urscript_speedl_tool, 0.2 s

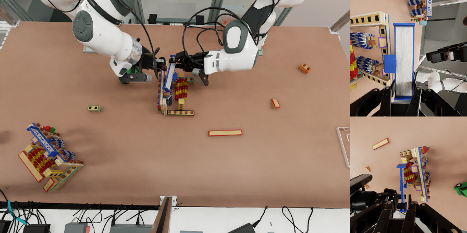R -60 600 421, 46 85 25, -88 41 24, 28. L -7 652 486, -88 41 23, -43 -91 -1, 44. Camera 935, 0 95 32, 100 0 0

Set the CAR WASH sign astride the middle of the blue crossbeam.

speedl(in_tool([0.003, -0.006, 0.001, 0.02, 0.01, -0.01]), a=5) # right
rq_move(172) # right
speedl(in_tool([-0.001, 0.023, 0.009, -0.01, -0.02, 0.04]), a=5) # left
rq_move(243) # left
